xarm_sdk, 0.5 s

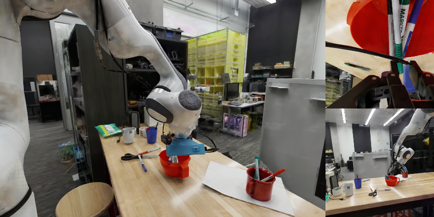R 551 -79 122, 53 43 -73, -62 78 1, 22. Camera -44 -406 432, 82 54 -20, 54 -84 -1
arm.set_servo_cartesian([551.2, -78.9, 121.9, 178.9, 43.0, -142.3])
arm.set_gripper_position(211)

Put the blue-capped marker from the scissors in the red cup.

arm.set_servo_cartesian([545.1, -74.1, 145.5, 179.8, 35.0, -140.2])
arm.set_gripper_position(331)
